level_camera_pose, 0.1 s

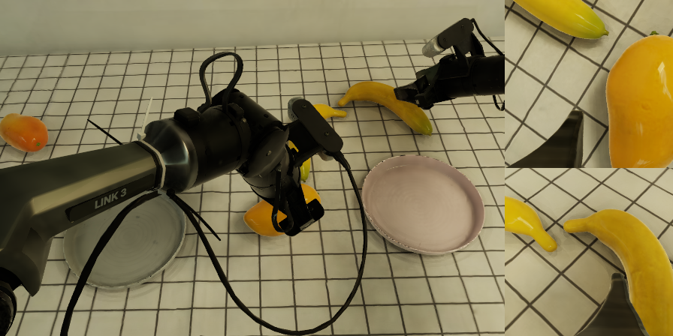R 265 503 578, -51 62 59, 76 1 65, 56. L 26 482 340, 21 91 35, 52 20 -83, 92. Camera 579, -3 78 62, 100 4 0
R566626395449562559576501565056 L507621335521591535552520417092

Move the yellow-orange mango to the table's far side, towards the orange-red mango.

L506621333522591535549520415092
